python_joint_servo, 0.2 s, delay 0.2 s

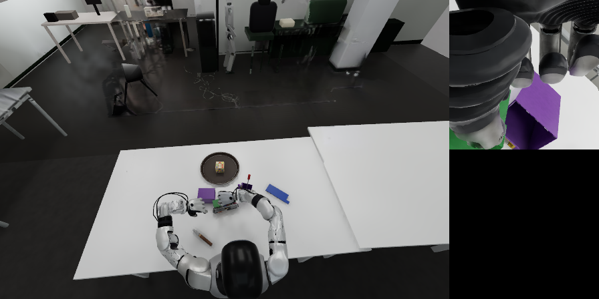R joints -90 -25 120 39 -39 -20 -38, 369 37 92, 50 12 -86, 22 -98 -1, 25, tips -7 -81 131, -8 -119 131, 4 -79 86, 19 -84 84, 33 -87 74. L joints -49 56 -29 38 36 -83 -24, 285 167 121, -1 -1 -100, 26 -97 1, 33, tips -13 74 135, -14 120 134, -1 79 85, 14 83 83, 28 83 77. Camera -73 42 1062, 64 -2 -77, -6 -100 -2
right.servo_j([-1.567, -0.431, 2.089, 0.679, -0.683, -0.354, -0.667])
right.gripper.move(0.025)
right.move_thumb(-0.007, -0.081, 0.131)
right.move_index(-0.008, -0.119, 0.131)
right.move_middle(0.004, -0.079, 0.086)
right.move_ring(0.019, -0.084, 0.084)
right.move_little(0.033, -0.087, 0.074)
left.servo_j([-0.851, 0.983, -0.509, 0.670, 0.623, -1.447, -0.419])
left.gripper.move(0.033)
left.move_thumb(-0.013, 0.074, 0.135)
left.move_index(-0.014, 0.120, 0.134)
left.move_middle(-0.001, 0.079, 0.085)
left.move_ring(0.014, 0.083, 0.083)
left.move_little(0.028, 0.083, 0.077)

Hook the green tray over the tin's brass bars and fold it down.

right.servo_j([-1.572, -0.435, 2.094, 0.685, -0.672, -0.353, -0.663])
right.gripper.move(0.029)
right.move_thumb(-0.007, -0.082, 0.131)
left.gripper.move(0.035)
